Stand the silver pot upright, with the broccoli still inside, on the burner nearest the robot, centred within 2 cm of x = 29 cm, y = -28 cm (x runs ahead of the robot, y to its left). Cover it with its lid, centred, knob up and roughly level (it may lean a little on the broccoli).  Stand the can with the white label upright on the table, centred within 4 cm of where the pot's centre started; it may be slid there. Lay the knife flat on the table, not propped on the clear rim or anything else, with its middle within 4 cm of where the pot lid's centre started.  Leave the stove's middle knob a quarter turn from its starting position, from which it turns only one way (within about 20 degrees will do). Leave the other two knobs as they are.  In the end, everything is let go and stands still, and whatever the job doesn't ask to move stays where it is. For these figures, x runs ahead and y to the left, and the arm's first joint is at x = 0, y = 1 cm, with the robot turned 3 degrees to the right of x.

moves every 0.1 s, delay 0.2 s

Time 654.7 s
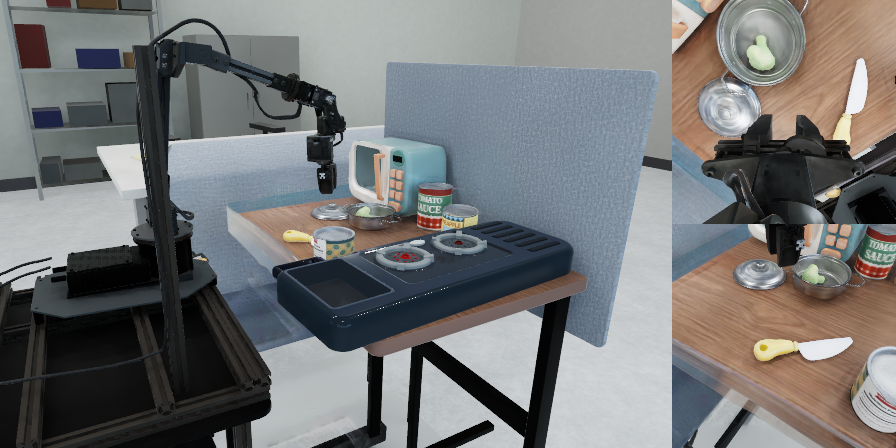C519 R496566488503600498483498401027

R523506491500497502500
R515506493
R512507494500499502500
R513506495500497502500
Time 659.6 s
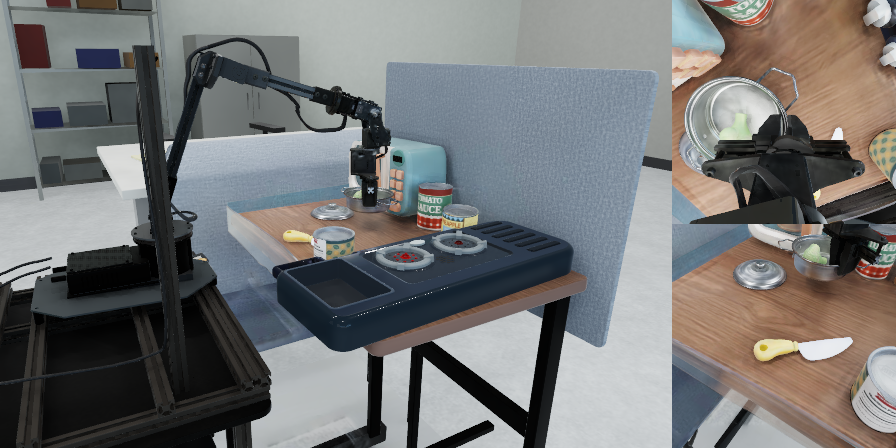C519 R515570479501600500499500400010

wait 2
R499499495500508500491
R498499489500516500491
R498498484500518500491
R499497481500518500491
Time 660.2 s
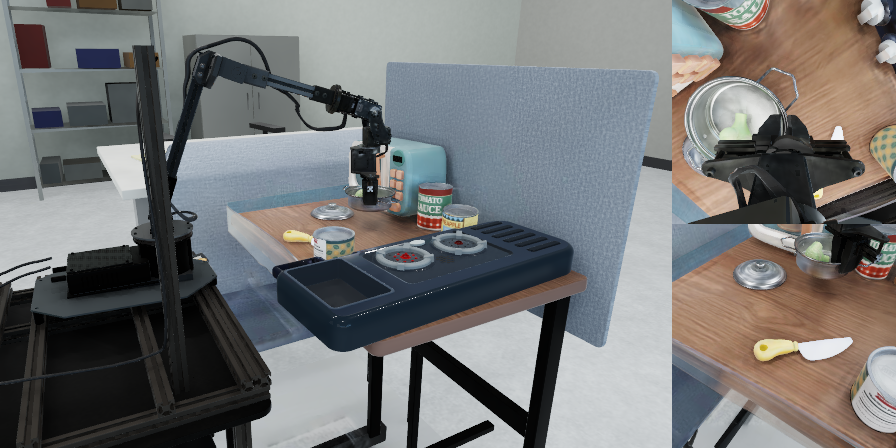C519 R516569479502600500491500400010

R498497477499519501491
R498495474499519501491
R498496472500519501491
R498496471500519501491
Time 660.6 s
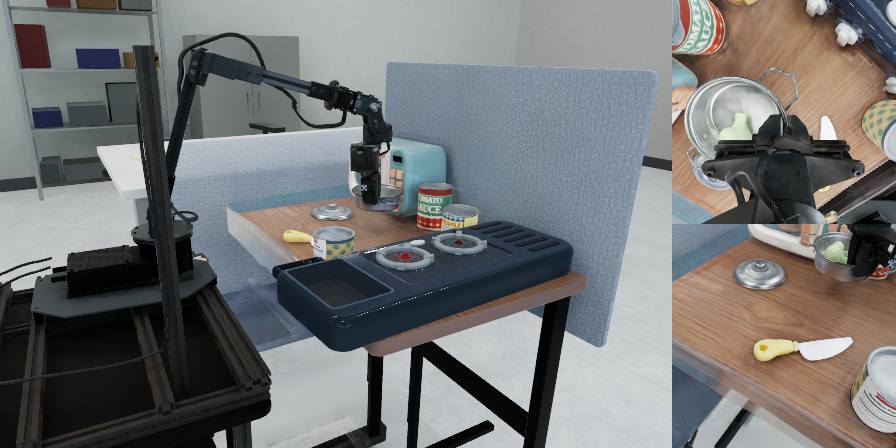C519 R516566471503600500465501406010

R498496470500520501491
R498496470500520501491
R499494470499519501491
R500493471499519501491
